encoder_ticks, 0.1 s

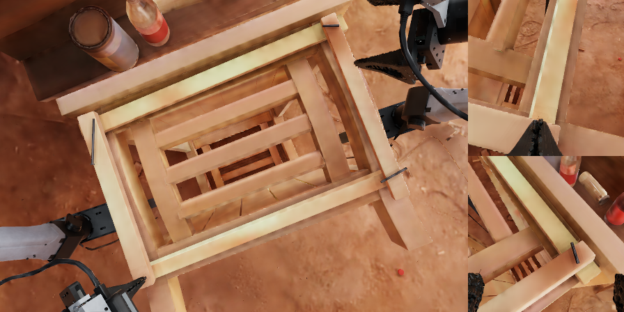R joints 55 63 99 -79 -2 -2, 130 -236 375, 39 63 -68, 85 -53 0, 93. L joints -140 72 94 -88 -37 -58, -111 212 323, 14 -68 -72, -97 -25 6, 3. Camera 0 3 811, 6 0 -100, -32 -95 -2
2679,2761,3173,1154,2025,2026,93,452,2871,3123,1050,1624,1386,3

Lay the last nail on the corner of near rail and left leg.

2677,2758,3168,1150,2048,2037,94,451,2870,3110,1050,1623,1385,0
